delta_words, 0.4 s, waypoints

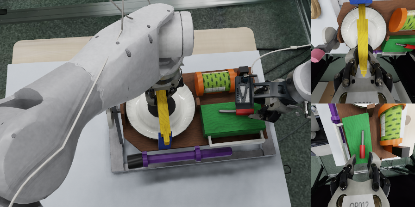R 236 826 318, -43 90 3, 7 0 100, 35. L 12 774 334, 0 100 -2, 99 0 11, 24. Camera 1014, 0 93 37, 100 0 0

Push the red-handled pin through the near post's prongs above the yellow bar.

R left 4 down 9 away 1 tipaway 1 close 1 L left 1 down 1 away 7 tipaway 0 close 24
